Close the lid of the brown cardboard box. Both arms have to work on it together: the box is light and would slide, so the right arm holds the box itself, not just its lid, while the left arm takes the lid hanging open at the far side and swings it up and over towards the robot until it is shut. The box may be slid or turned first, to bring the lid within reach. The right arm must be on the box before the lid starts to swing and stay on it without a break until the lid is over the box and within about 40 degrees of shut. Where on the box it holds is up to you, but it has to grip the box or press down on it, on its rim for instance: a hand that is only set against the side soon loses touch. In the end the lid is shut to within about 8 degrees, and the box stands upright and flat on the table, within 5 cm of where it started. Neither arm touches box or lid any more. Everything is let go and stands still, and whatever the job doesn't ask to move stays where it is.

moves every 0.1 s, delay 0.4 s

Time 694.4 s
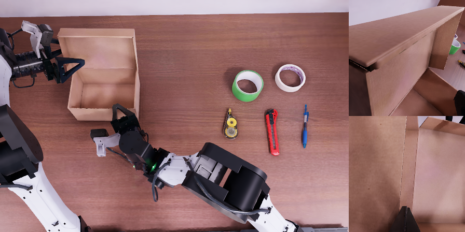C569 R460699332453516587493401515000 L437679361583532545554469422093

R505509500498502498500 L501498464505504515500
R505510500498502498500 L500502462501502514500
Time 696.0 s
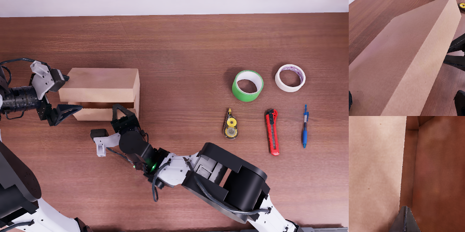C569 R460699332453516587493401515000 L437684334573556539548499412093

R505509500499502498500 L500493494503499502500
R505509500499502498500 L500492495503499502500
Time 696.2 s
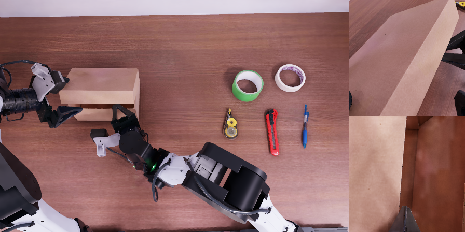C569 R460699332453516587493401515000 L437684333573557538548498412093

R505510500498502498500 L500493495
R505510500498502497500 L500496497
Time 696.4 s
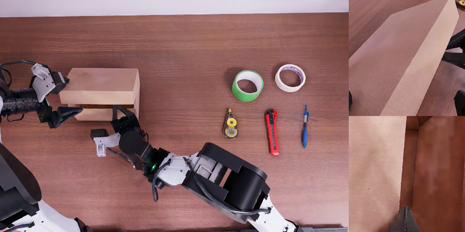C569 R460699332453516587493401515000 L437684332572557538547499412093

R505509500498502498500
R505509500499502498500
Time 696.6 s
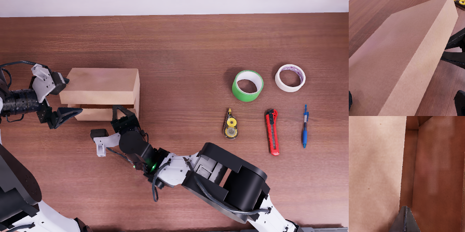C569 R460699332453516587493401515000 L437684332572558539548500412093

R505509500499502498500
R505510500498502498500
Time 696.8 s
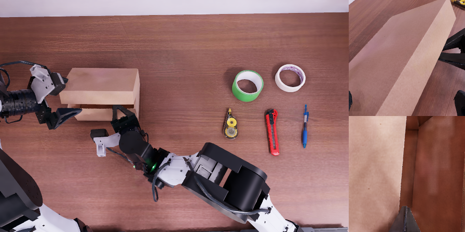C569 R460699332453516587493401515000 L437682331571558540548502412093

R505510500498502497500
R502497501501501502500 L502500504
